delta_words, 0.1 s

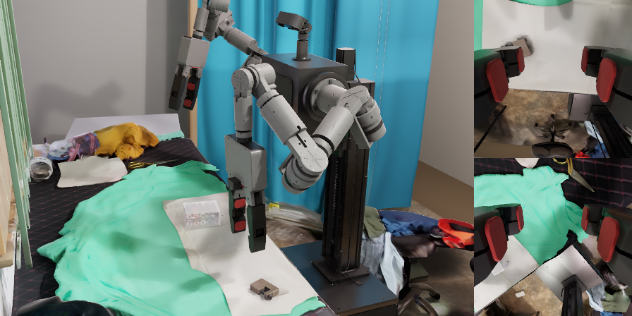R -233 552 2149, -24 96 -13, 39 22 90, 106. L 29 723 1326, 3 100 -1, -35 2 93, 106. Camera 849, 0 34 94, 100 0 0

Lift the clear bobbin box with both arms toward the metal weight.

R right 2 down 4 near 6 tipnear 1 cw 1 tipright 1 close 40 L left 3 down 1 away 4 tipaway 1 cw 2 close 40
